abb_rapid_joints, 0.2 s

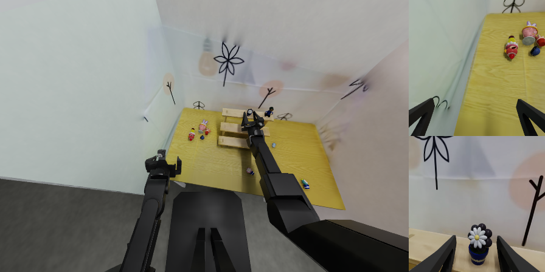R joints -10 5 1 -63 -2 5 -29, 646 -224 189, 98 7 21, 7 -100 4, 50. L joints -27 -1 -5 111 -9 7 -29, 402 205 150, 82 10 -56, 2 -99 -15, 99. Torso joints 0. Base. Camera 220 26 676, 50 0 -86, 0 -100 0
T_ROB_R: MoveAbsJ [-10.3,5.3,1.0,-62.8,-1.9,4.6,-29.1], vmax, fine, tool0;
T_ROB_R: g_MoveTo 50.0;
T_ROB_L: MoveAbsJ [-27.1,-1.1,-4.6,110.7,-9.2,6.9,-28.7], vmax, fine, tool0;
T_ROB_L: g_MoveTo 98.9;
Set_torso [0.0];
Set_base [0.0,0.0,0.0];

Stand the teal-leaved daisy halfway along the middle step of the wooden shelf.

T_ROB_R: MoveAbsJ [-9.0,5.3,1.0,-65.1,-1.9,4.5,-27.8], vmax, fine, tool0;
T_ROB_R: g_MoveTo 53.9;
Set_base [-0.1,-0.1,0.0];
